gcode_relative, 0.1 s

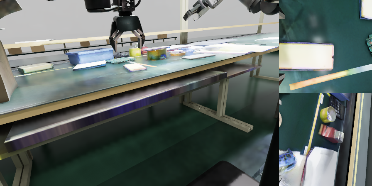R 459 -328 187, 78 22 -59, 27 -96 0, 107. L 300 156 80, 18 -5 -98, -20 -98 1, 90. Camera -246 418 126, 82 -44 -35, -50 -86 -9

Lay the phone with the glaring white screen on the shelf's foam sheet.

T2 G91 G1 X-3.5 Y-4.0 Z-5.5 A0.5 B2.1 C-0.3 S89.5
